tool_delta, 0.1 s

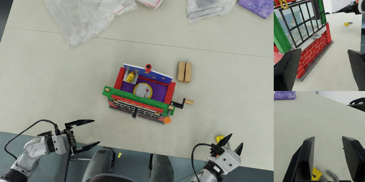R 303 754 29, 68 15 71, 73 -5 -69, 35. L -128 720 54, 96 3 27, 26 23 -94, 60. Camera 837, 0 97 24, 100 0 0

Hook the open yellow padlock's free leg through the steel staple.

R490488491487487511499 L500500500500500500499
